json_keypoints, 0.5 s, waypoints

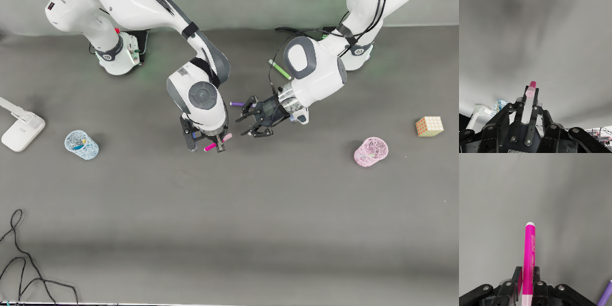R 451 -40 146, -9 4 -100, -95 -29 7, 15. L 436 43 225, 13 -74 -66, 89 39 -25, 42. Camera 832 34 1057, -34 -4 -94, -1 100 -4
{"right": {"points": [462.0, -44.5, 265.4, 467.9, -34.9, 144.7, 435.0, -45.1, 147.2]}, "left": {"points": [419.9, 131.2, 304.4, 463.2, 54.9, 217.0, 408.4, 31.0, 232.5]}}

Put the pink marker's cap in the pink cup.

{"right": {"points": [468.4, -50.7, 271.8, 464.7, -38.7, 152.1, 445.5, -43.9, 153.8]}, "left": {"points": [426.2, 122.0, 286.3, 470.0, 45.0, 199.6, 415.1, 21.1, 215.2]}}
